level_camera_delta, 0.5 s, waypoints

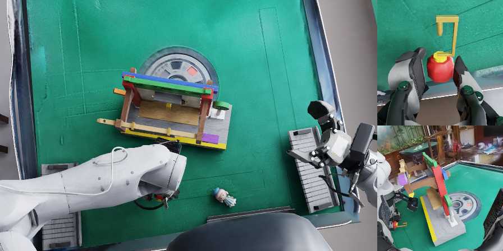R 232 857 153, -84 -17 52, 48 21 85, 120. L -74 1108 10, -6 98 -21, 96 -1 -29, 32. Camera 1147, 0 98 17, 100 0 0

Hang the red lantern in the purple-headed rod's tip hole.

R500500500500500500501 L476439519561517478468
